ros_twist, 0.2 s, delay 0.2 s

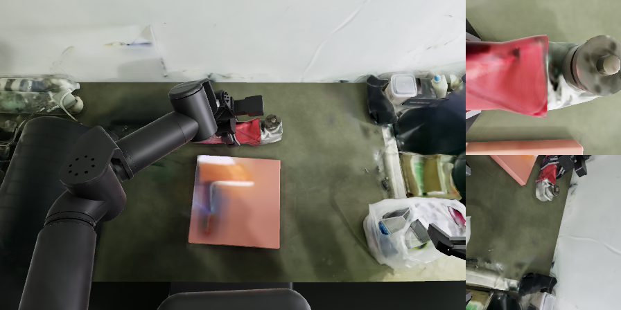R 252 -434 268, 74 32 -59, 39 -92 -2, 107. L 536 -11 20, 0 -33 -94, -100 -1 1, 66. Camera 153 0 859, 35 0 -94, 0 -100 1

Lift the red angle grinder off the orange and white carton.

right_twist: {linear: {x: 0.000, y: 0.000, z: 0.000}, angular: {x: 0.00, y: 0.00, z: 0.00}}
right_gripper: {position: 0.107}
left_twist: {linear: {x: 0.002, y: -0.001, z: 0.001}, angular: {x: 0.00, y: 0.00, z: 0.00}}
left_gripper: {position: 0.025}
